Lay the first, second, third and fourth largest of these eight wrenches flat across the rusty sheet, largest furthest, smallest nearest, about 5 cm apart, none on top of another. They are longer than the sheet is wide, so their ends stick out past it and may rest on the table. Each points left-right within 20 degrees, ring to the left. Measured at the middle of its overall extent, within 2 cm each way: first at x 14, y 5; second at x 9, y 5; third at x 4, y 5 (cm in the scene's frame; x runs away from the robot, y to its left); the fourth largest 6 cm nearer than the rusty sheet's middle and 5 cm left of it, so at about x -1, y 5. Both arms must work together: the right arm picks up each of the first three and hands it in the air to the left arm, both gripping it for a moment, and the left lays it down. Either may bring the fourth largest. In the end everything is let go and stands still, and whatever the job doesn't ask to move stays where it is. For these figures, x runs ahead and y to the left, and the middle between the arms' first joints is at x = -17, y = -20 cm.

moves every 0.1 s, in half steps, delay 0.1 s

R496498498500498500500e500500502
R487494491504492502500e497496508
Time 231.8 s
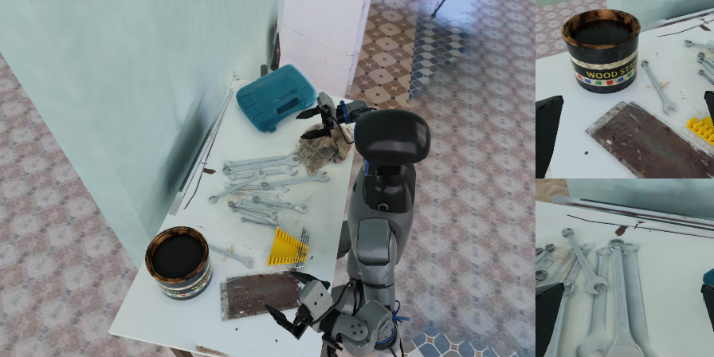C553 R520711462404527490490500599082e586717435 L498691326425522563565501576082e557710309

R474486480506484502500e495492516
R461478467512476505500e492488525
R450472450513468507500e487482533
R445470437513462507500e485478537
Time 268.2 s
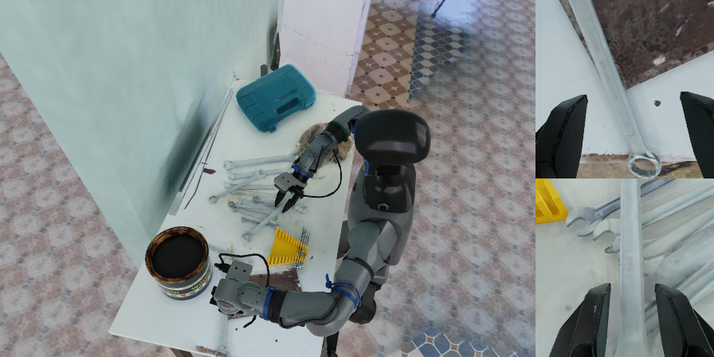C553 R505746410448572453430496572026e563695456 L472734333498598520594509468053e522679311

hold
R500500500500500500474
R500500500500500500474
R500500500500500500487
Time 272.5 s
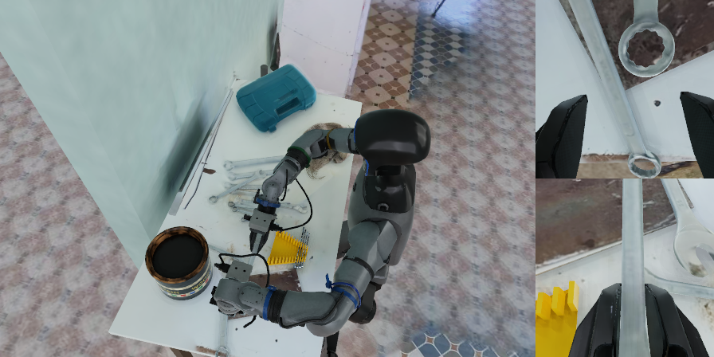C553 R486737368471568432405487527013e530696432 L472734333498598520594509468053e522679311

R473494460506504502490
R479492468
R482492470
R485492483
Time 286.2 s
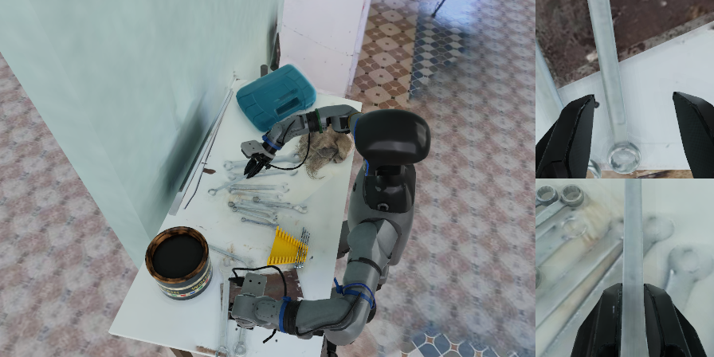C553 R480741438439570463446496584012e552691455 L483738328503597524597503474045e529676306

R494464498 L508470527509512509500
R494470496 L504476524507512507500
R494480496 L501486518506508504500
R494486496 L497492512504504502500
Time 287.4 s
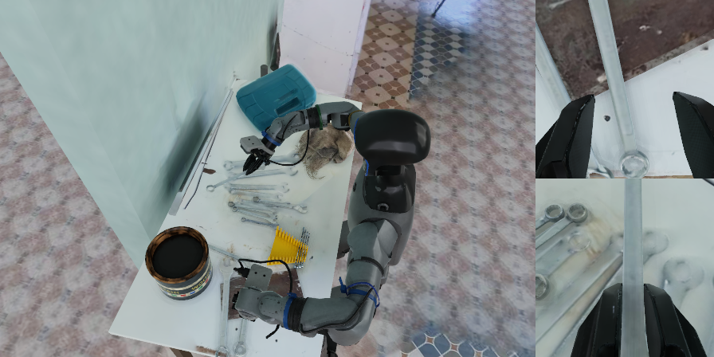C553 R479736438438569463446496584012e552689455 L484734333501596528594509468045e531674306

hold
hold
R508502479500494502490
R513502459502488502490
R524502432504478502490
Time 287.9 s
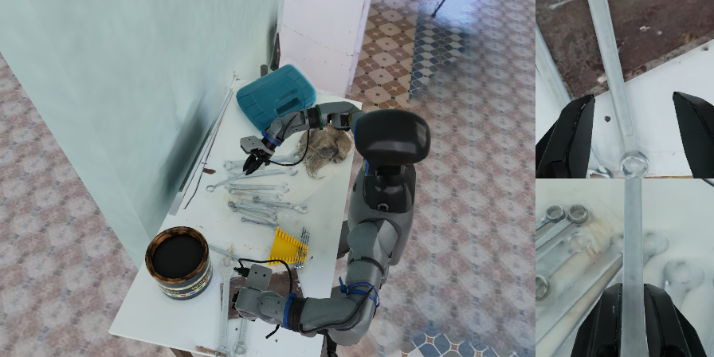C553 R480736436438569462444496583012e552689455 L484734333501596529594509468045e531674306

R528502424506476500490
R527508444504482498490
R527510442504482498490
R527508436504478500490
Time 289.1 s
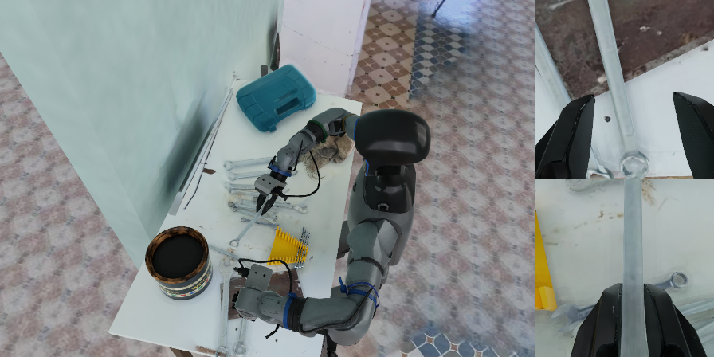C553 R491735398455569443416490553012e546692451 L484734333501596529594509468045e531674306

R525512420508476501490
R524512424508476501490
R521514421508476503490
R516514423508476503490
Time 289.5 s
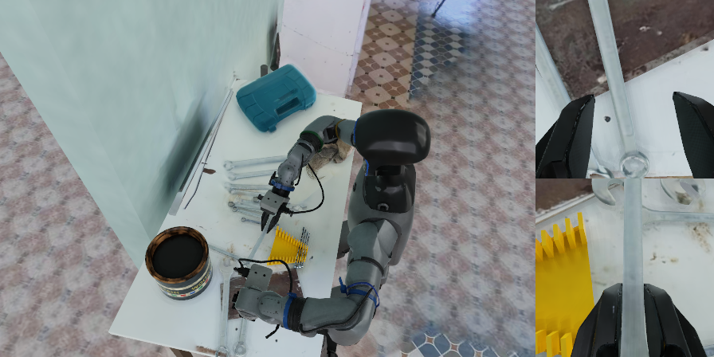C553 R494736383464570438409488540012e539694445 L484734333501596529594509468045e531674306

R514514425508476503490
R504512428506484502490
R496510425504494500490
R490508429
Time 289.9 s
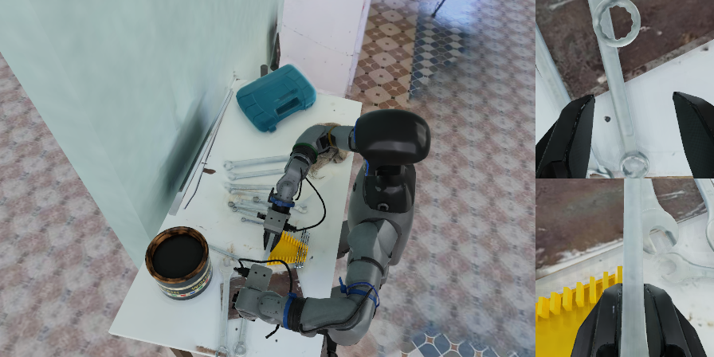C553 R495736369470570436405486528012e532695436 L484734333501596529594509468045e531674306

R487502441
R486496453
R487492461
R489492465
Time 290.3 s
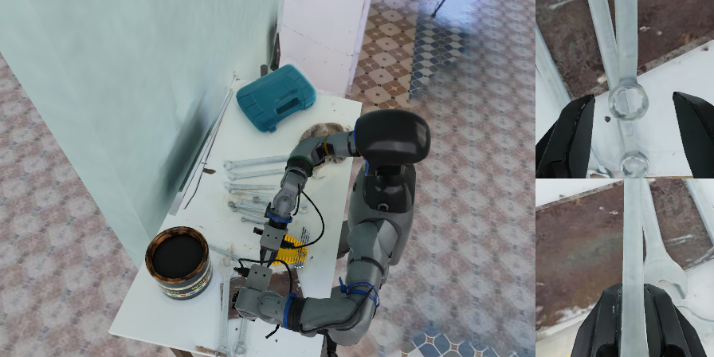C553 R493736358470571437405485528012e527696426 L484734333501596529594509468045e531674306

R494498479
R494490473
R493480463
R497482466
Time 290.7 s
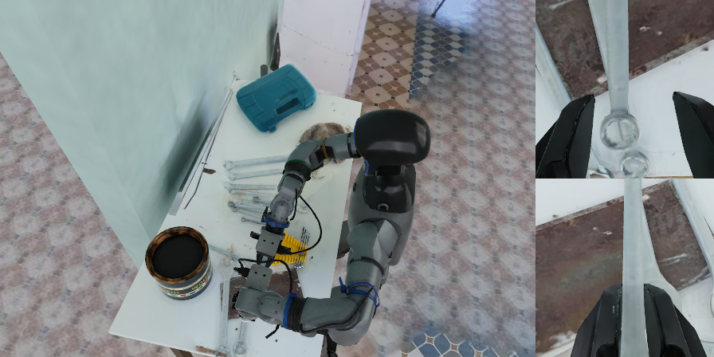C553 R491734354469571437405484529012e526694421 L484734333501596529594509468045e531674306

R499494486
hold
R504502496
R502502496
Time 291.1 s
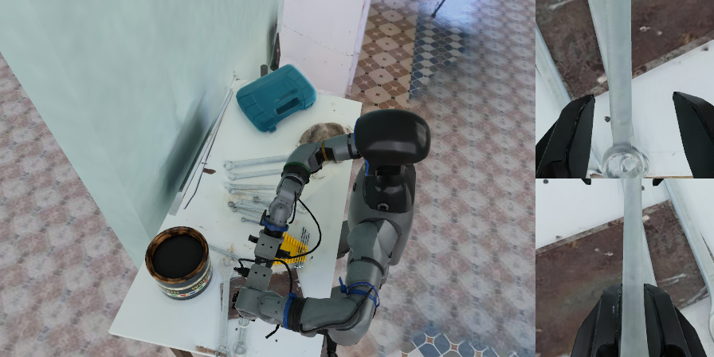C553 R490732351469571437405485529012e525693418 L484734333501596529594509468045e531674306

R504502496
R502502496
hold
hold
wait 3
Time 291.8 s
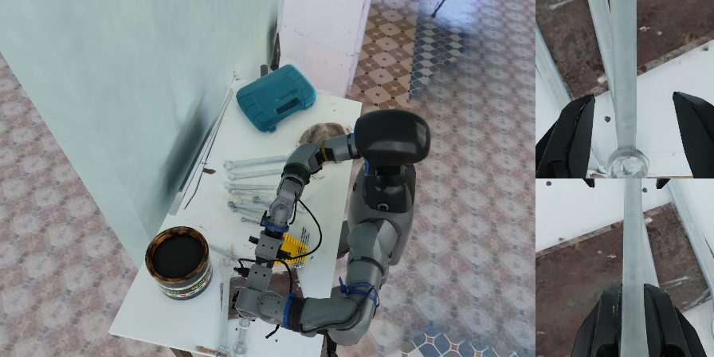C553 R491732350470571437405485528012e525693417 L484734333501596529594509468045e531674306

L498500502500500500460
L494498501500500500460
L492498503500500502468
L492498501500500500488
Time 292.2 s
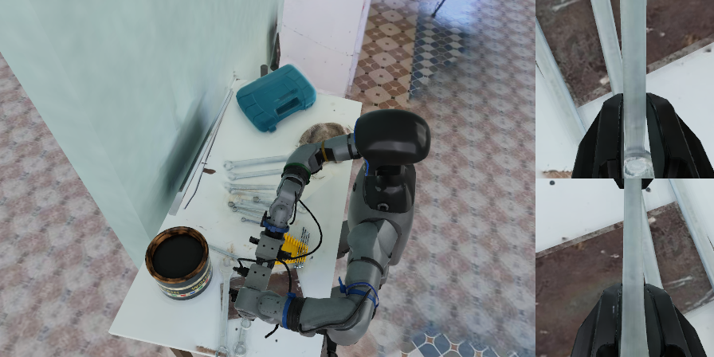C553 R491732350471572437405486528012e525693417 L484734333501596529594509468012e530674306

L492498501500500500489
L494498501500500500489
L496498500
L496498500
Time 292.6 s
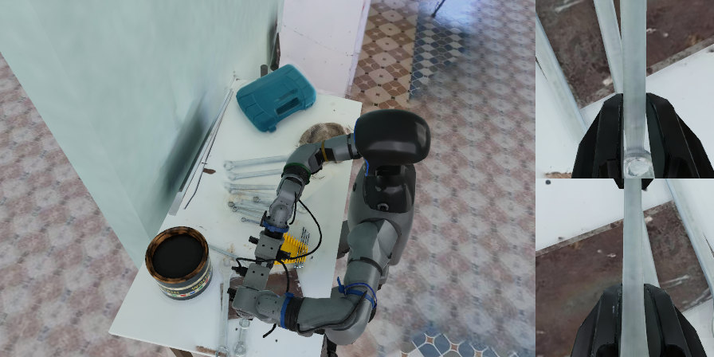C553 R491732350470572437405485529012e525693417 L483734334502596529594508468012e529675306

L496498500
L496498500
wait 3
R502500500500498500539
R502500500500498500539
R500500502502500500531
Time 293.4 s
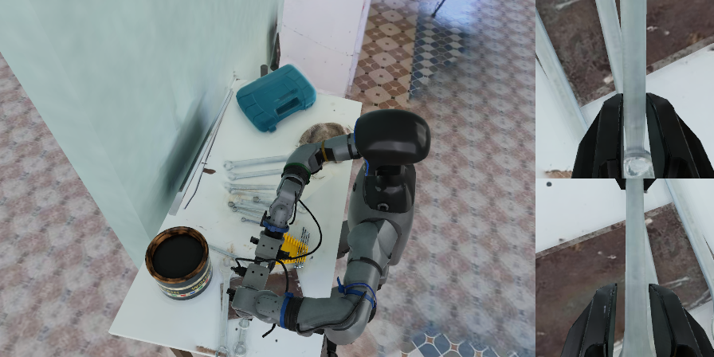C553 R491732350470571436405485528028e525693417 L483734333501596528595508468012e529675306

R498502504502502500512
R498502504
hold
hold
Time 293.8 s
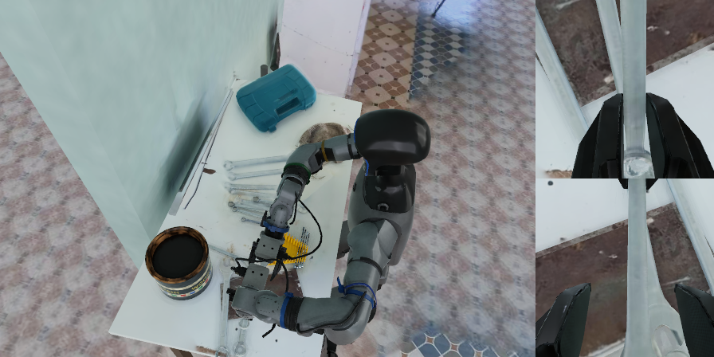C553 R491732350470571437405485528050e524693418 L483734333501596529594508468012e529675306

hold
R503482512
R506464525
R510460545500504500500
R518468554498508500500
R517482558494520501500
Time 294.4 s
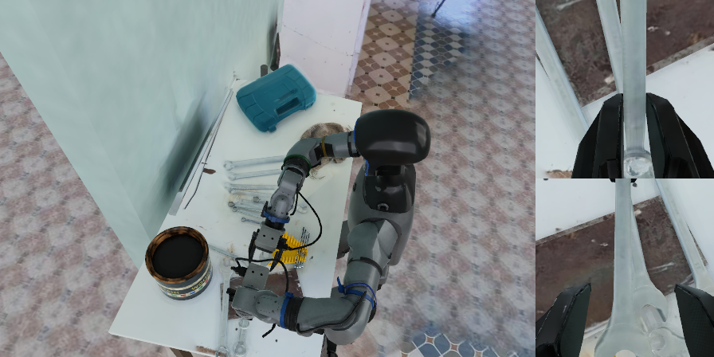C553 R491728356467572438406483530050e525692422 L483734333501596529594508468012e529675306

R516492553492532503500
R514496553490538505500
R511496561492540505500
R508500569494542505500
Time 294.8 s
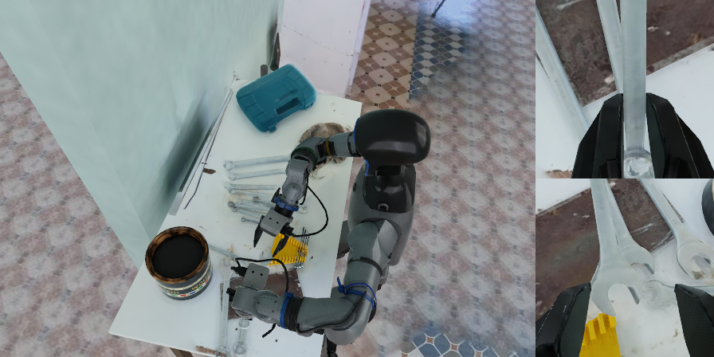C553 R493728367454569443414484549050e531699430 L483734333501596529594508468012e529675306

R510502571494540505500
R512504571493540507500
R512502573491540507500
R513502561491540507500
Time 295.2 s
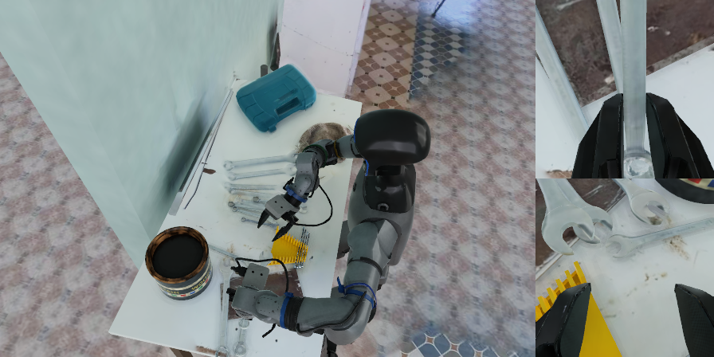C553 R495729381439565456431483570050e540707435 L483734333501596529594508468012e529675306

R509500555491542507500
R510500547489542507500
R508502549492542505500
R508504549492542505500
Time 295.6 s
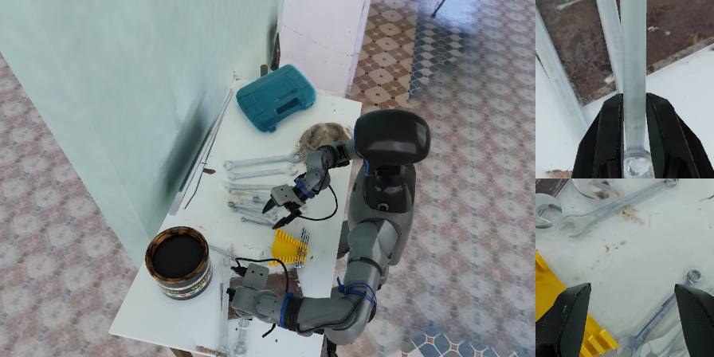C553 R496730392426561471453485587050e550712438 L483734333501596529594508468012e529675306

R508504549492542505500
R508504549491542507500
R506502551493542507500
R508504551493542507500
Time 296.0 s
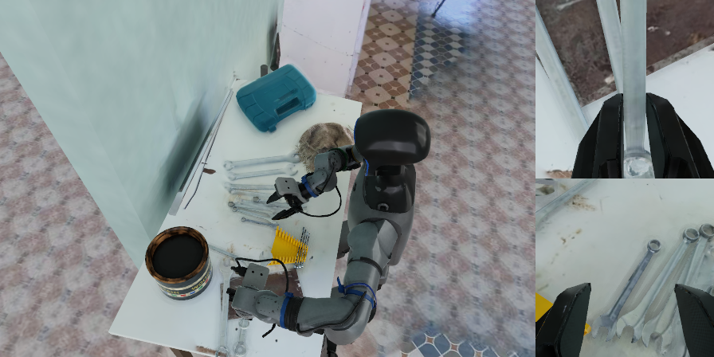C553 R498731401420558488477488597050e558716438 L483734333501596529594508468012e529675306

R508504549491542507500
R506502529494528505500
R506500525496524506500
R508504523496524504500
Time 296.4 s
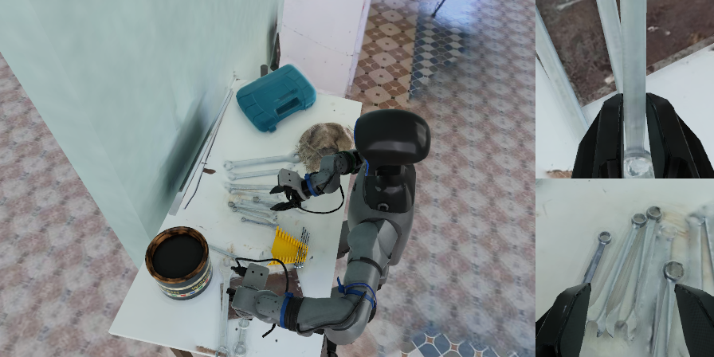C553 R499732410417555505499491600050e564718437 L483734333501596529594508468012e529675306

R510506525494526503500
R507504513496516502500
R505504508496512502500
R507506509496510500500
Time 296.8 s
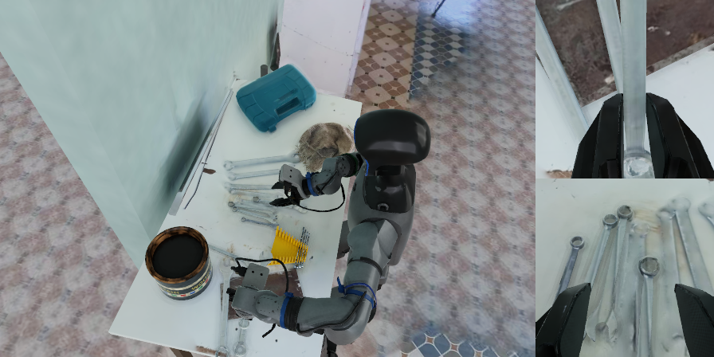C553 R500732414417553515513493599050e567719435 L483734333501596529594508468012e529675306

R507508513496514500500
R507506513496514500500
R507506513496514502500
R509506511496512502500
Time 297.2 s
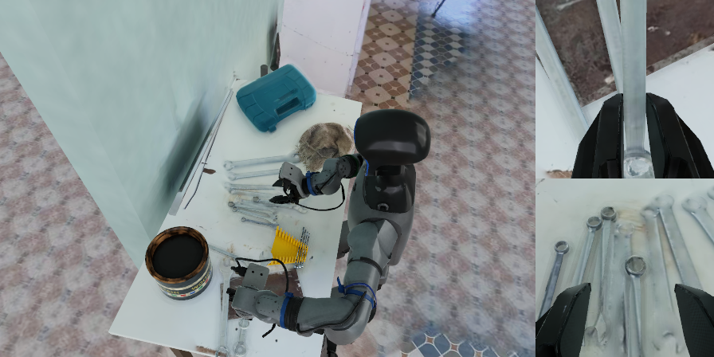C553 R500732417418553521521495598050e568720434 L483734333501596529594508468012e529675306

R508506505498508500500
R506506497
R505506492
R505504492
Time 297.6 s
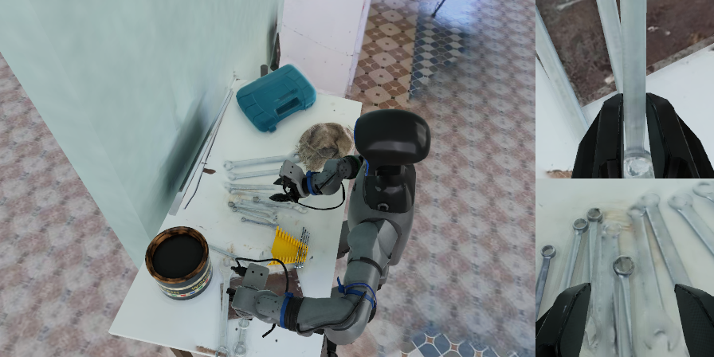C553 R501733419418552525526495596050e569720434 L483734333501596529594508468012e529675306

R505504490
R505504490
R505504490
R504502494
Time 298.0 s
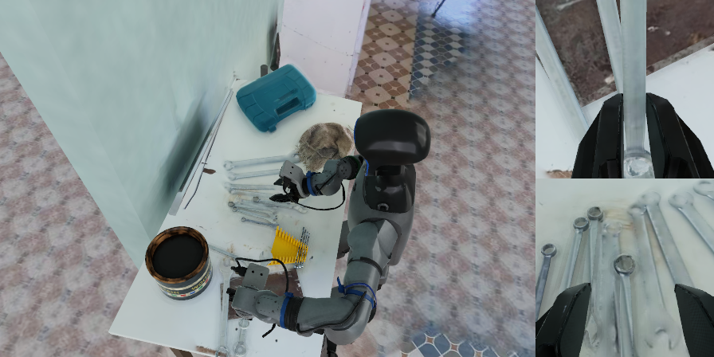C553 R501733419419553524526495596050e569720433 L483734333501596529594508468012e529675306

hold
hold
hold
hold
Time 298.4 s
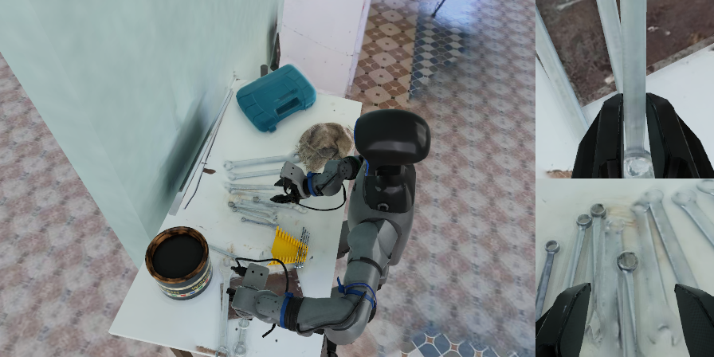C553 R501733418418553524525496597050e570720433 L483734333501596529594508468012e529675306

R500508500498500498474 L505506490498496498490
R500514500499500494474 L510512481499494494490
R500520500499502492484 L516518475497492492490
R502522500499502492500 L516522473497492490490
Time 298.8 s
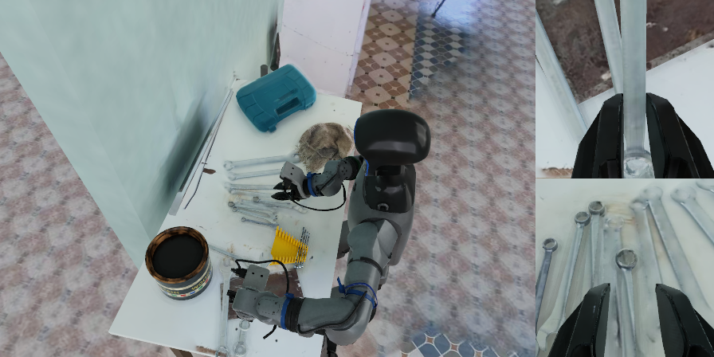C553 R501734418419554524526495596026e570720433 L483735332502596528595507469012e530675306

R500522498497500492500 L516522473497492490490
R502522498497500492500 L514522475499492490490
R502522498497500492500 L514522477499492492490
R502520498497500494500 L512520479499492492490
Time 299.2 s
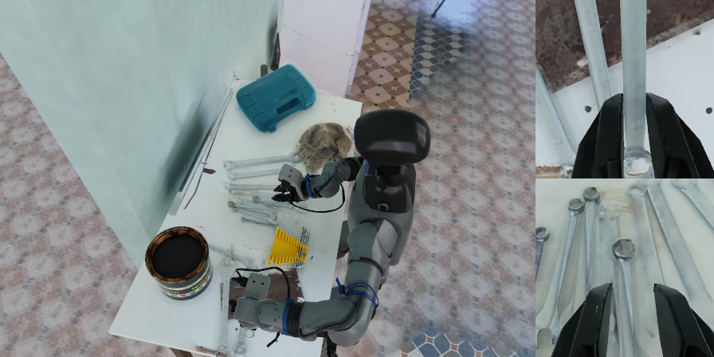C553 R502737419422557525527495596025e570721433 L485738328505596527596502473012e530675306

R500520498497500494500 L512520481499494492490
R500518498 L511518483499494494490
R500516498499500494500e505504488 L513518485499496494490
R502516496e505504488 L511516487499496494490
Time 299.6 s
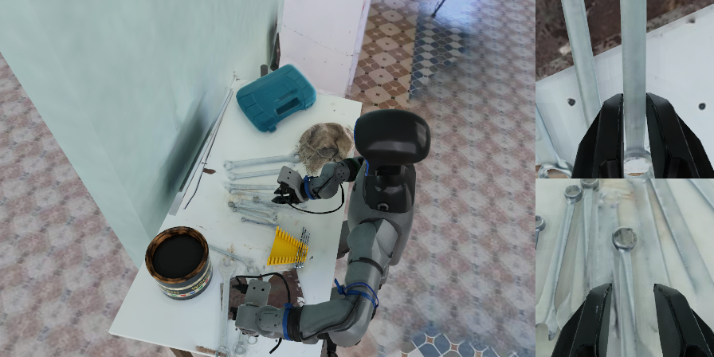C553 R502740418424560524527496596025e570721432 L487740325507596527597500476012e530676306

R500512502 L509512487499496494490
R500512506 L507512489498496496490
R500512504 L509514491
R502514502 L509516493
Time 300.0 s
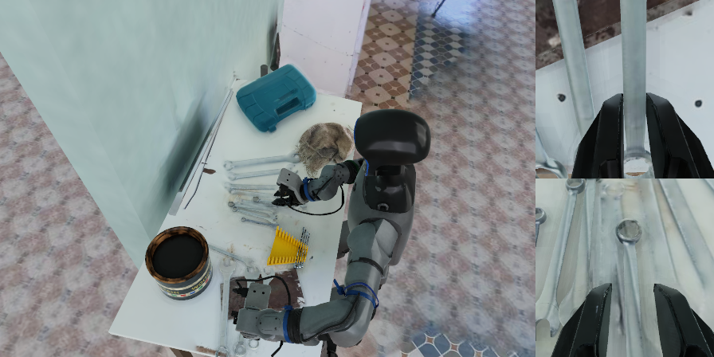C553 R502742418424561524527496596025e571721431 L487742324508596526598498478012e530676306

R502512502 L509516493
R500512502 L506516495
R500512502 L507516493
R500512502 L507516493
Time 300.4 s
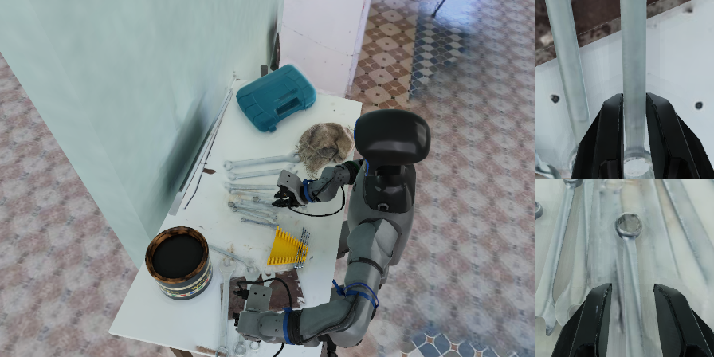C553 R502744418424561524527496596025e572721431 L488743323508596527598498478012e530676306

R502512502 L507516491
R500512502 L507516493
R500512502 L509516491
R500512502 L509516491
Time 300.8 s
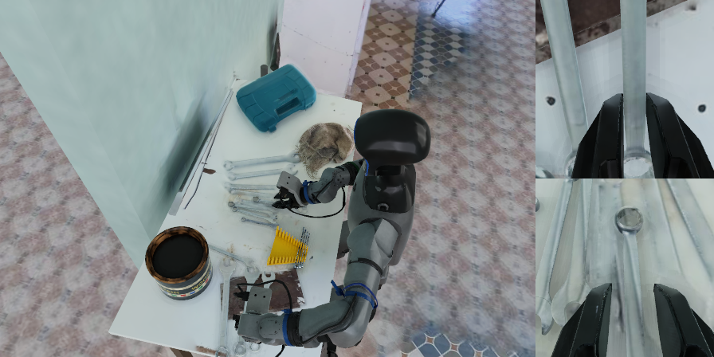C553 R502745418424561524527496596025e572721431 L488745323508596527598498478012e530677306

R502512502 L509516491
R502512502 L507514491
R502508502 L507512493
R500506502 L507508493
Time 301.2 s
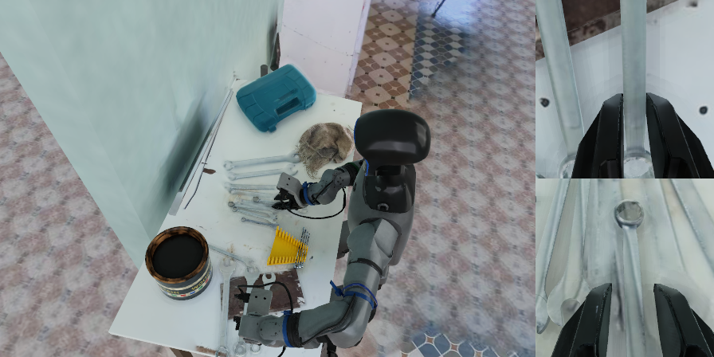C553 R502747418424561524527496596025e573721431 L488746323508596527598498478012e530678306

L507508493
R500504502 L507508493
L507508493
L506506495
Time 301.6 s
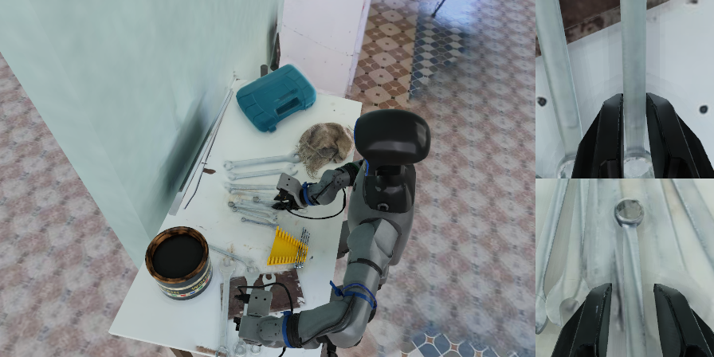C553 R502747418424561524527496596025e573721431 L488747322508596527598498478012e530678306

L504502496
hold
hold
hold
R500500500500500500476 L500498500500500500527
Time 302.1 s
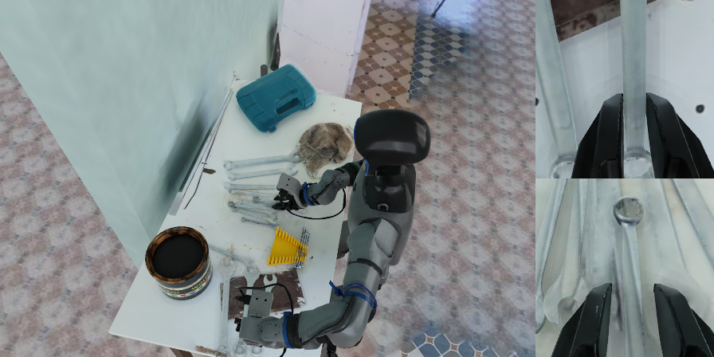C553 R502748418425561524527496596025e573721431 L489747322509596526598497478012e530678306

R500500500500500500476 L500496500500500500527
R500500500500500500488 L500494500500500500521
R500500500500500500491 L500490500
R500500500500500500491 L500486502
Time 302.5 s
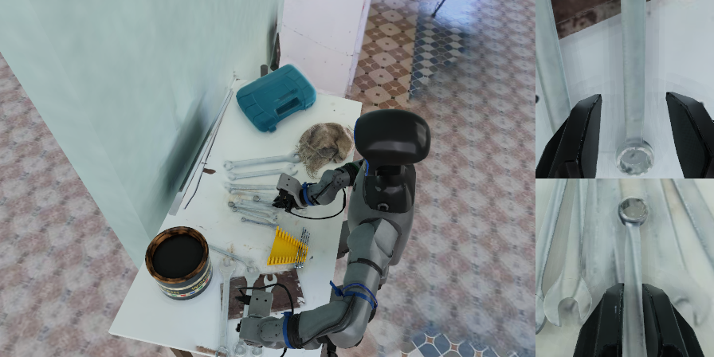C553 R502748418424561524527496596010e573721431 L489747321509596526598497479037e530677306

R500500500500500500491 L500480504
R500492500 L488480505502500504500
R500486500500500502491 L476480504503500508500
R500480498500500504491 L468482503503502510500
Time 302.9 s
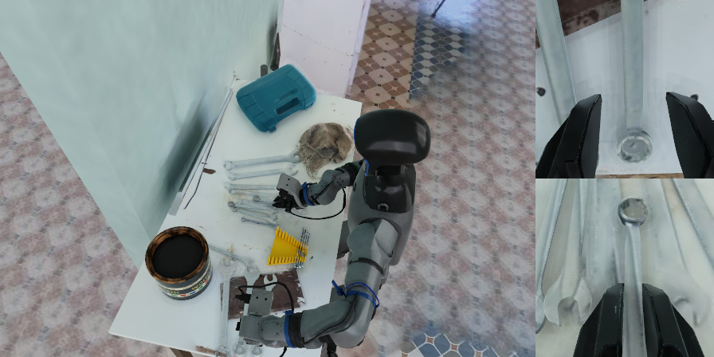C553 R502747418425561524526495596010e573721431 L488744321508596526598498478037e530676306

R498476498500500506491 L466482501505502512500
R498478500500500506491 L466482501503502514500
R498478500500500506491 L468482499503502514500
R498478500500500506491 L470484502503502512500
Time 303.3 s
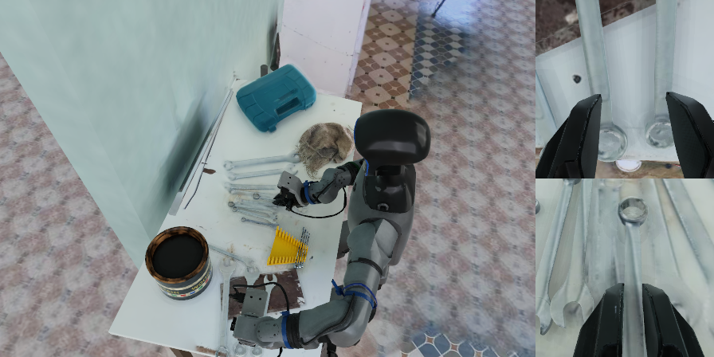C553 R502744418423559525526494596010e573721431 L483741321502596528597505478037e529677306

R498482498 L474486502503502510500
R496480500498496504491 L472482502503502512500
R496480500498492502491 L472478502503502512500
R496476500498488502491 L468476503505502514500
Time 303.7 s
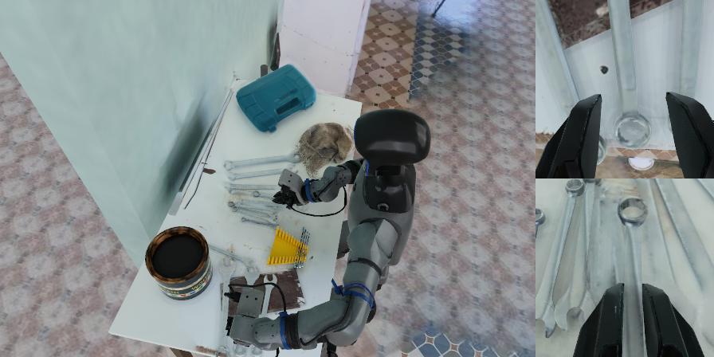C553 R502742418422557524525494597010e572721432 L479739321496596529597511477037e529677306

R496476496498486502491 L468476503505502514500
R496482498498490502491 L478482502503502510500
R496484496496490500491 L478480502503502510500
R496482498496490500491 L476478502503502512500
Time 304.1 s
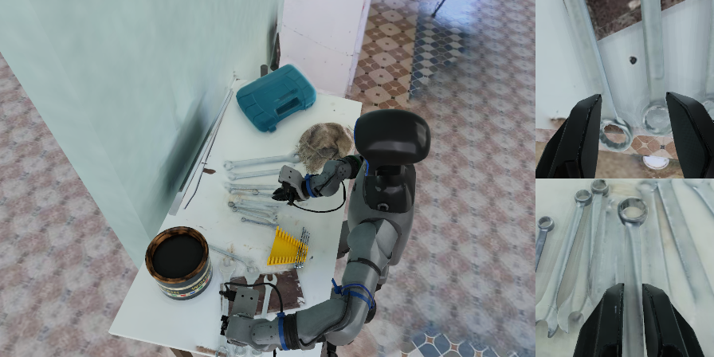C553 R501739418420557519519494598010e571720435 L474735321490595530595518476037e528677307

R496478498498488502491 L472476502503502512500
R498484498498492502491 L482484503503502508500
R498490498 L490490505
R498494498 L496494504
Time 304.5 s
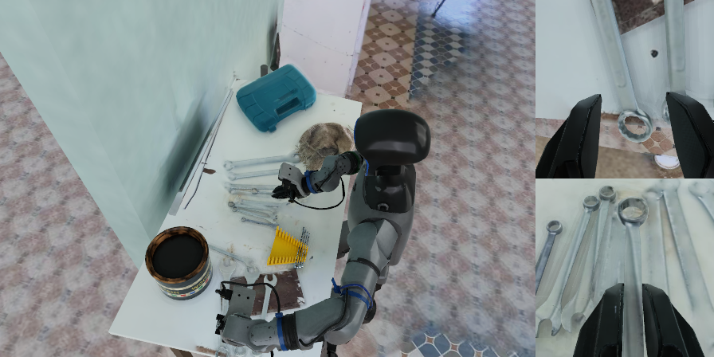C553 R501737418419557515514494599010e571719437 L471732321485594531594523475037e527677307

R496494500 L496496504
R496494500 L496496504
R498496500 L496496504
L498496504
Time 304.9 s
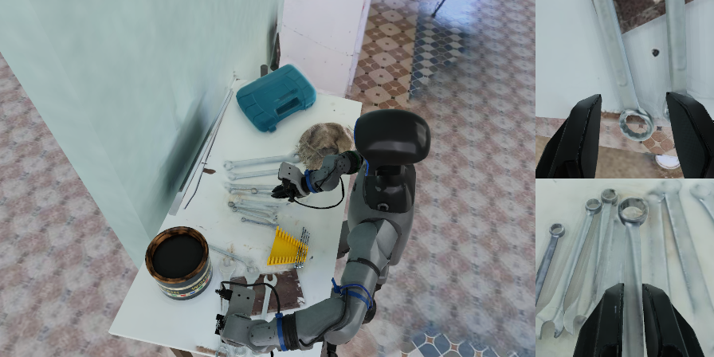C553 R501736418419557514514495599010e570719437 L471732321485594532594524475037e527677307

L498498504
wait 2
R500500478500490500491
R497498458500480498491
R496496429500468498491
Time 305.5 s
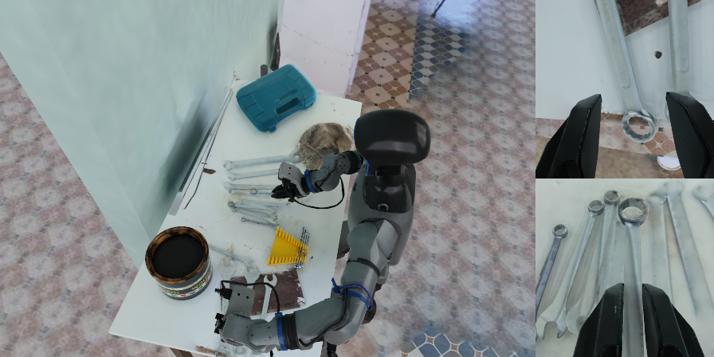C553 R500736417419557512511495599010e569719437 L471732321485593532594524475037e527677307

R497496413500462498491
R501502438500472496491
R501504436500472496491
R500502428500468496491
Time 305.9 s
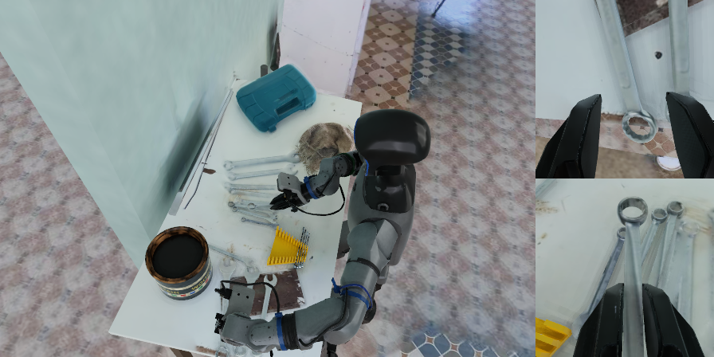C553 R499734405418557497493495600010e564719435 L471732321485593532594524475037e527677307

R499500438502472498491
R501502434502470496491
R502502426502468496491
R501502436500472496491e459492489
